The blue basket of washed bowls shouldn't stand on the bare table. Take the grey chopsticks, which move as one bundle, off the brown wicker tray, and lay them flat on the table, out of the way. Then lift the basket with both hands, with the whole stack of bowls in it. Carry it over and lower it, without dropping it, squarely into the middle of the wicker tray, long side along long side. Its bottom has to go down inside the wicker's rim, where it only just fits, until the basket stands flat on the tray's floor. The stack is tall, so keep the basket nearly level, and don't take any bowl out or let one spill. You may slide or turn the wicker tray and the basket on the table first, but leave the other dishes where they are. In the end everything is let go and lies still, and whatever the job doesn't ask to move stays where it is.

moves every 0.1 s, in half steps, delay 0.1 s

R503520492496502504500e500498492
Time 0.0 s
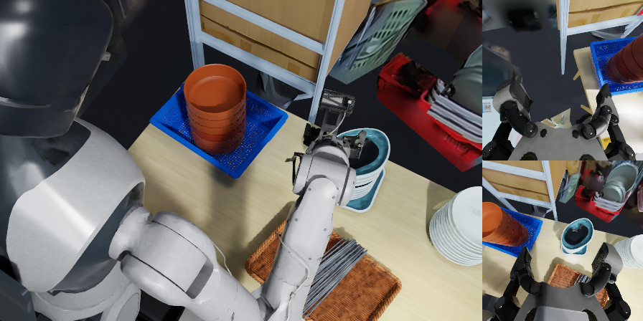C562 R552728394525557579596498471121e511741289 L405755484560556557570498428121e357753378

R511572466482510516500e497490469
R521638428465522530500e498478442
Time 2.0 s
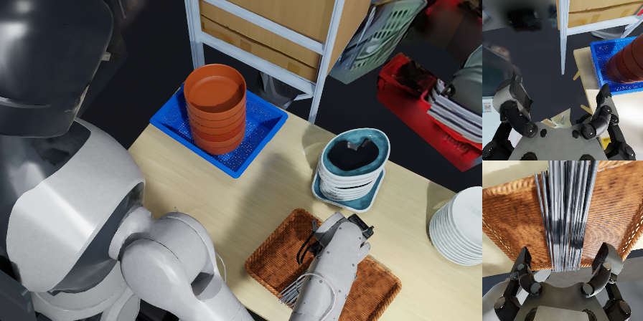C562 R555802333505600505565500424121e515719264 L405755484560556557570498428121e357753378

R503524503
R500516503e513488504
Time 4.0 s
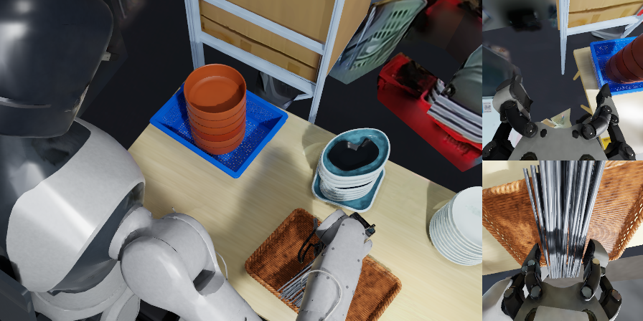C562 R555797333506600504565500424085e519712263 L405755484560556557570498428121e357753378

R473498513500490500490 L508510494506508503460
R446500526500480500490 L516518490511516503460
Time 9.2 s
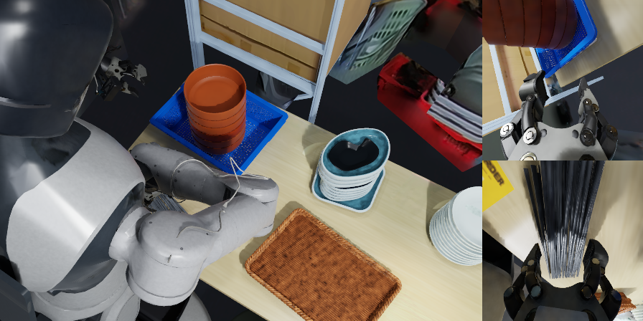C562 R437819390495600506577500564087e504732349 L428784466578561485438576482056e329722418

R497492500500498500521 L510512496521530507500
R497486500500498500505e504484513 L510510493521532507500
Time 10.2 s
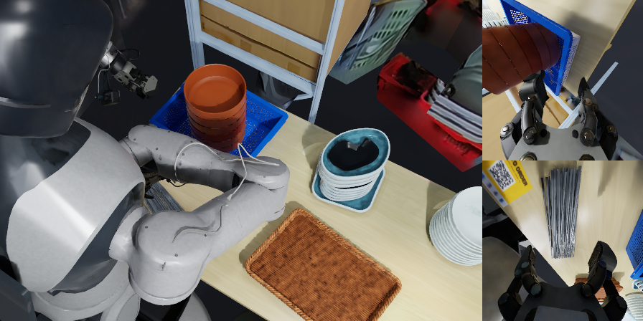C562 R439798392495600505577501564096e511719355 L432789463563574475434568532056e338718426

R517444525501498499460 L501504499510512504500
R513458521503500500479 L504502499506510503500
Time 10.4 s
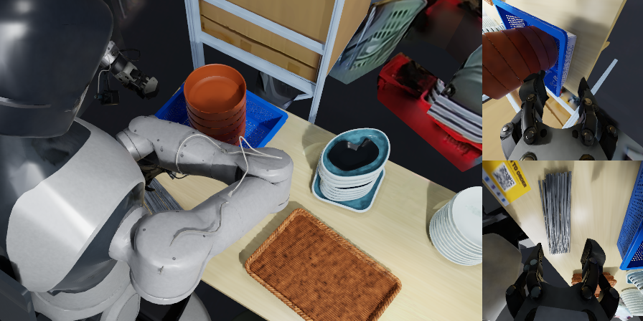C562 R440792395495600505577500564065e512715357 L432789463561575475434565537056e339717427

R510466516500500500490e509452517 L504504496504508501500
R509470511e506446520 L504504499504508501500e506480514
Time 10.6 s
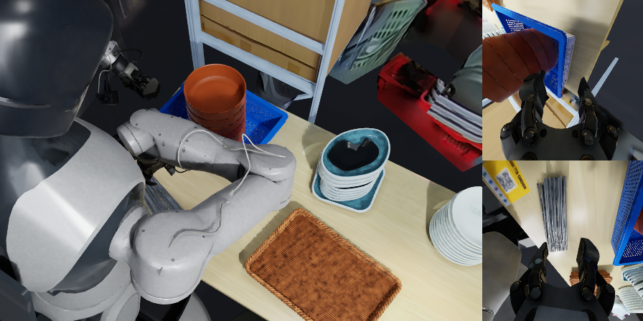C562 R441789395494600504577502564056e513711358 L432789463560576474435564540056e339716428

R511474517 L501504499504506501500e503474517
R509480511 L497500503504504501500
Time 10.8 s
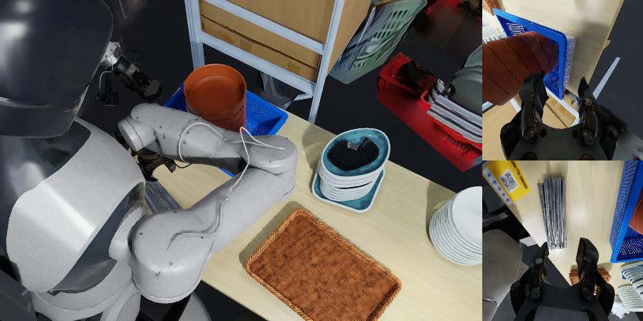C562 R442786397495600505577501564055e513707359 L433790462559577474436564542056e340715429

R503484506 L497500500503504503500
R503486506e501462513 L501500499
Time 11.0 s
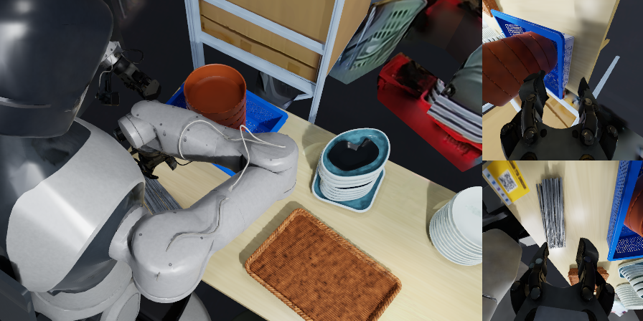C562 R443785398495600505577500564055e514705360 L432790462558577474436563544056e340713429

R503488506e501458513 L503500500503504500500
R509488508 L501502499
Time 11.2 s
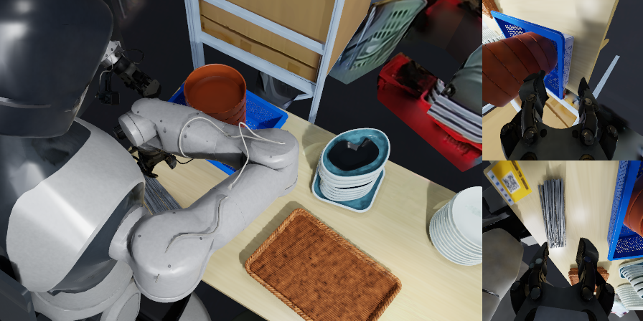C562 R443783398495600505577501564055e514702360 L433790462558577474436563545056e340713430

R504488507 L501502499501502501500e501482510
R501492504 Le503480511
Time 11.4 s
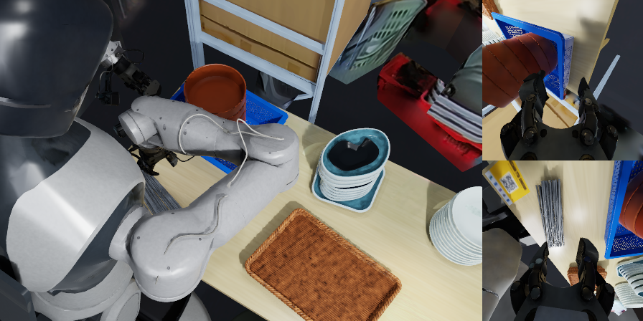C562 R443783398495600505577501564055e514700361 L433790462557578474436562545056e340712430

R500496503e500480506
Re500480506
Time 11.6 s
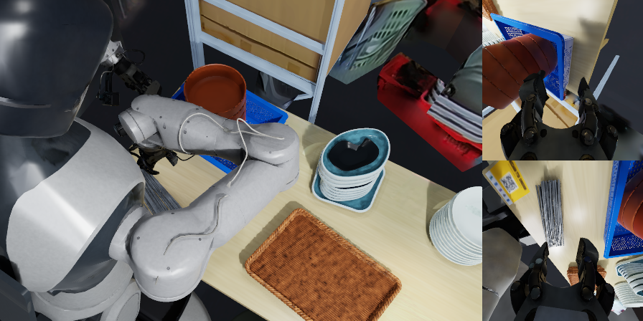C562 R443782398495600505577501564055e514699361 L433790462557578474436562546056e341711431

hold
hold
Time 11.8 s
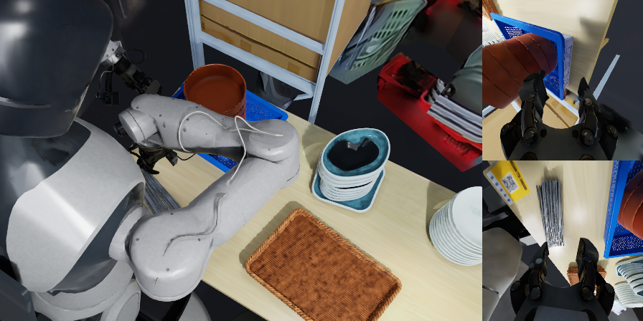C562 R443782399495600505577501564055e514698362 L433790462557578474436562546056e341711431

hold
hold
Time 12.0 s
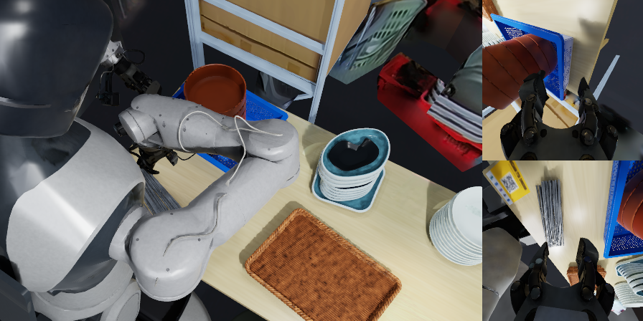C562 R443782399495600505577501564055e514698362 L433790462557578474436562546056e341711431

hold
hold
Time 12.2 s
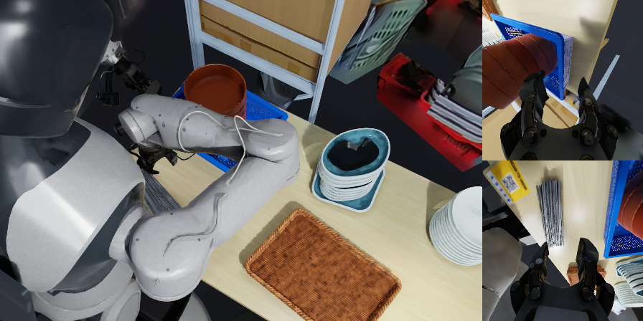C562 R443782399495600505577501564055e514698362 L433790462557578474436562546056e341711431

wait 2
R521492498504510504500
R542486497506520508500
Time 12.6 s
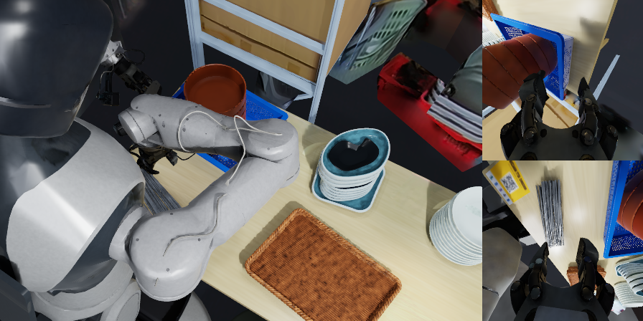C562 R444782399494600506578500562055e516698360 L433790462557578474436562546056e341711431

R564480495504530513500
R571478497506534514500
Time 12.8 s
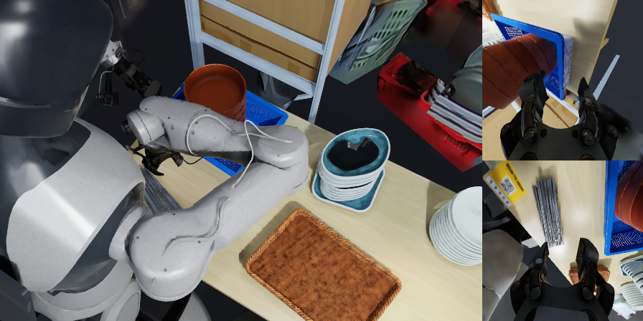C562 R450780398491599509584503555055e521698354 L433790462557578474436562546056e341711431

R552486498503524508500
R552490498501524510500
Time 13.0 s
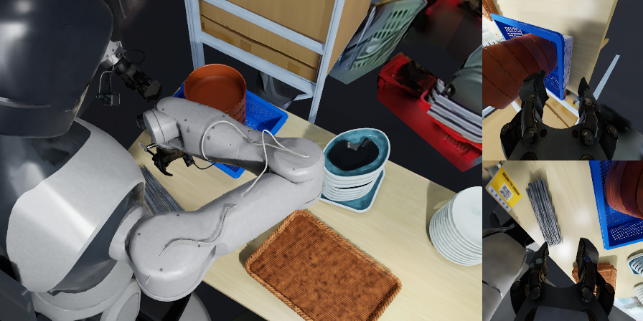C562 R456778398489599511588505546055e526698349 L433790462557578474436562546056e341711431

R561486501506530514500
R551490500504524510500
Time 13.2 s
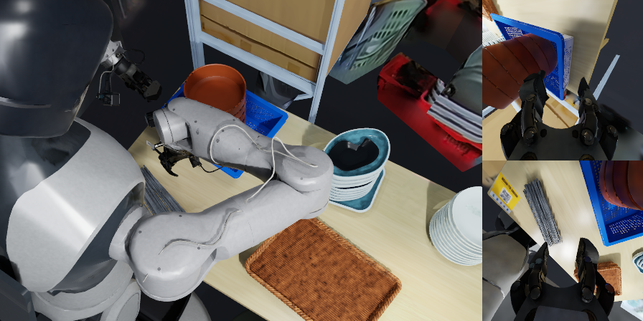C562 R461777399485598515592508538055e530698343 L433790462557578474436562546056e341711431

R552494501503524508500
R561494507504530513500
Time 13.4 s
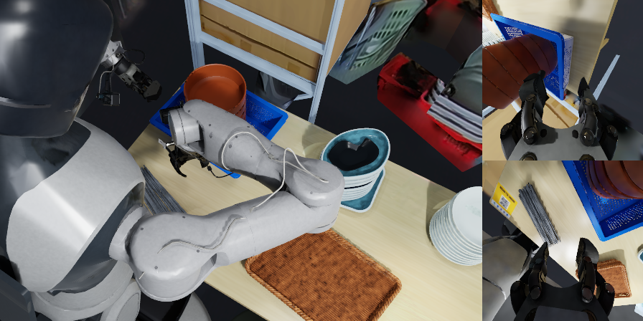C562 R465776399483597517594511532055e533698336 L433790462557578474436562546056e341711431

R551496505504524510500
R550500507504524510500
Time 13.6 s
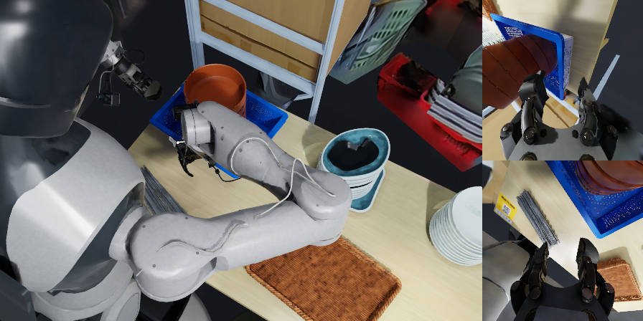C562 R471776400482596520597514522055e535699331 L433790462557578474436562546056e341711431

R558500512504528513500
R550502510503522508500
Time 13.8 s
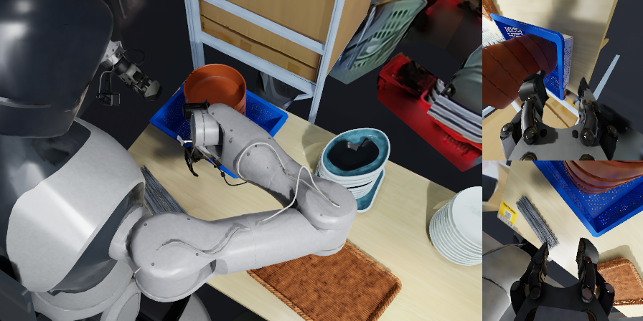C562 R476775401479595524597518514055e536699327 L433790462557578474436562546056e341711431

R552504512503524508500
R558506518504528513500
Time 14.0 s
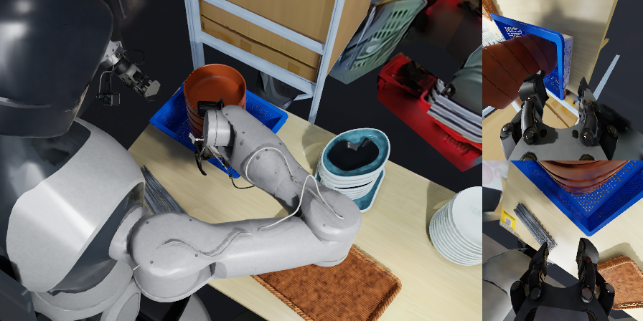C562 R480775403478594526598521507055e537700322 L433790462557578474436562546056e341711431

R552506515504524510500e504518462
R550510515504524510500e501522467
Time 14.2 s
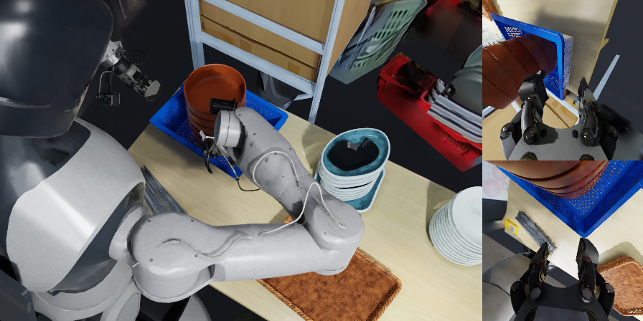C562 R486776405478593530597524498055e538701319 L433790462557578474436562546056e341711431

R557512522504528513500
R551512517501522510500
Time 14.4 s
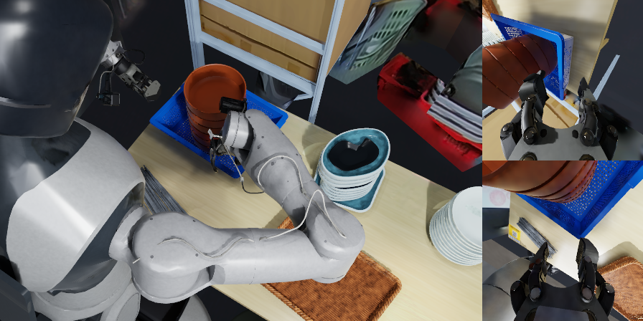C562 R491777407476591534595528490055e538703316 L433790462557578474436562546056e341711431

R550514521503522508500
R555518529504528513500
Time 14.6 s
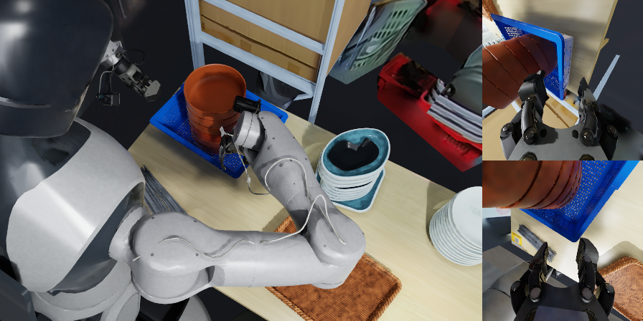C562 R495778409476590536594532484055e538704315 L433790462557578474436562546056e341711431

R551516522503524508500
R550518524503522508500
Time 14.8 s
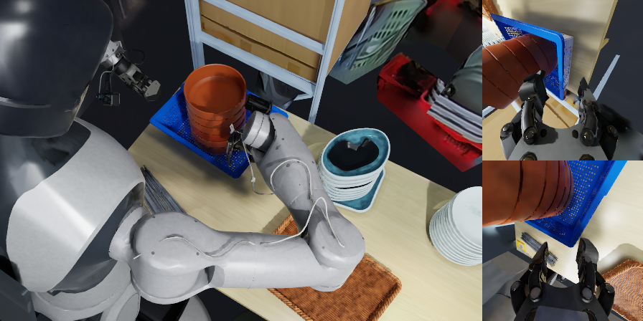C562 R501780412477589540590535475055e538705314 L433790462557578474436562546056e341711431

R551522534504526513500
R550522529504524510500
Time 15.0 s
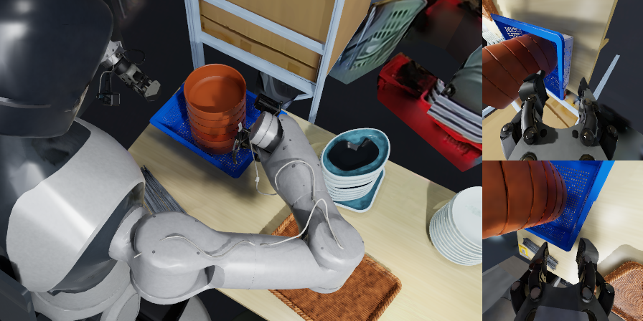C562 R506781416477587543586539468055e537707314 L433790462557578474436562546056e341711431

R541524530503522508500e490530504
R538522532504520510500e489532509
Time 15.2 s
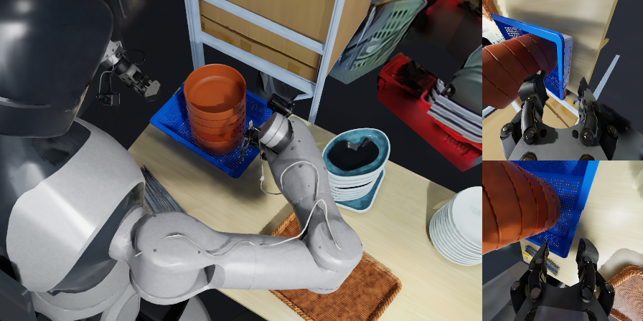C562 R510783419478586546583542462055e536709314 L433790462557578474436562546056e341711431

R535522530503518508500
R528518522501514507500
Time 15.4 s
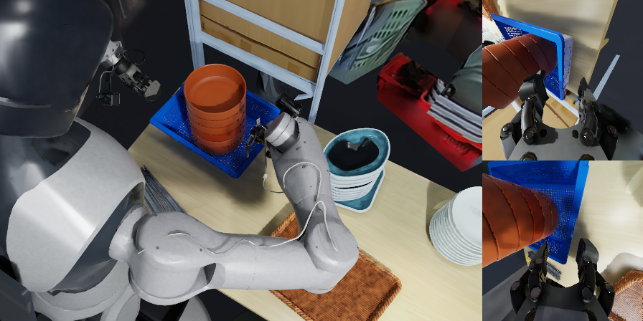C562 R514786422478585549579545457055e535711315 L433790462557578474436562546056e341711431

R514510514501508504500
R511508511501506504500
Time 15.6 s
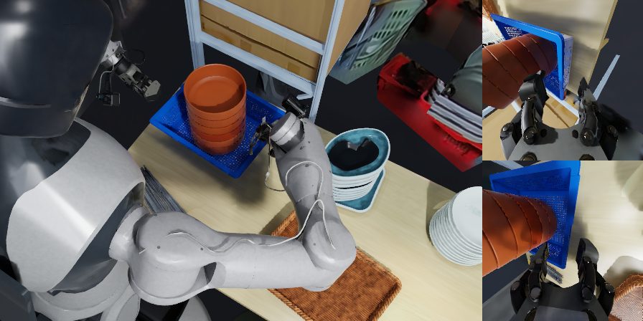C562 R516787423479584550576546455055e535712316 L433790462557578474436562546056e341711431

R511508511501508504500
R514508511503508503500
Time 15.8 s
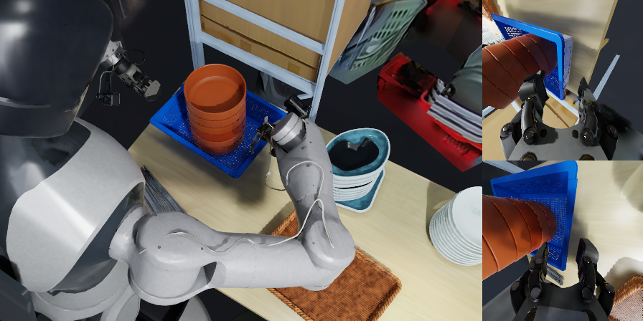C562 R518788425479584551575547453055e535713317 L433790462557578474436562546056e341711431

R510508510503506503500
R509506508500504503500
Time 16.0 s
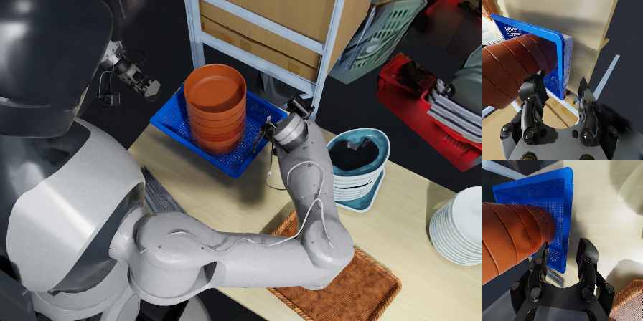C562 R519788425480583552573548452055e534713317 L433790462557578474436562546056e341711431

R507504507500504503500
R506504508500504503500
